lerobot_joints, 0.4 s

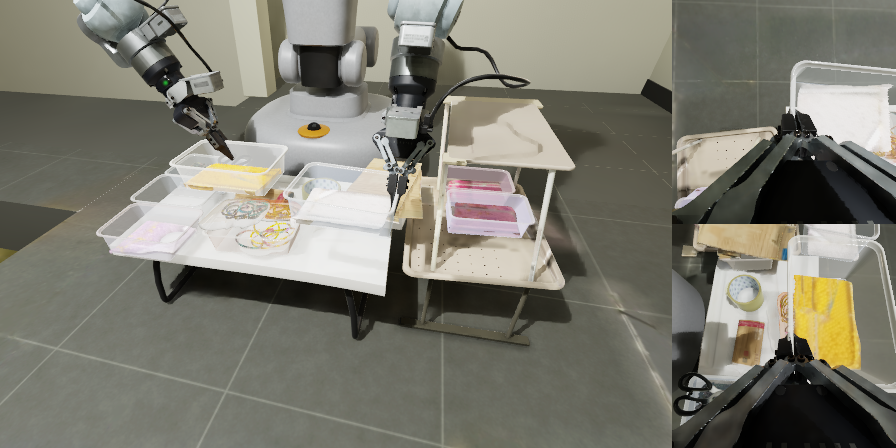R joints 18 49 -66 82 38 -19 -48, 520 -38 162, 3 57 -82, 100 2 6, 2. L joints 126 54 -56 -88 -144 11 -18, 615 284 147, 45 -2 -89, -3 -100 1, 2. Camera 1086 309 450, -79 -20 -58, -24 97 -1
{"right_j1.pos": 18.1, "right_j2.pos": 48.8, "right_j3.pos": -66.0, "right_j4.pos": 81.9, "right_j5.pos": 38.1, "right_j6.pos": -19.2, "right_j7.pos": -48.4, "right_grip.pos": 2, "left_j1.pos": 126.4, "left_j2.pos": 54.4, "left_j3.pos": -56.0, "left_j4.pos": -87.6, "left_j5.pos": -144.1, "left_j6.pos": 10.6, "left_j7.pos": -18.4, "left_grip.pos": 2}

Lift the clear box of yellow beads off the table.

{"right_j1.pos": 18.1, "right_j2.pos": 48.8, "right_j3.pos": -66.0, "right_j4.pos": 81.9, "right_j5.pos": 38.1, "right_j6.pos": -19.2, "right_j7.pos": -48.4, "right_grip.pos": 0, "left_j1.pos": 134.3, "left_j2.pos": 57.8, "left_j3.pos": -56.4, "left_j4.pos": -83.1, "left_j5.pos": -143.5, "left_j6.pos": 6.1, "left_j7.pos": -18.3, "left_grip.pos": 0}
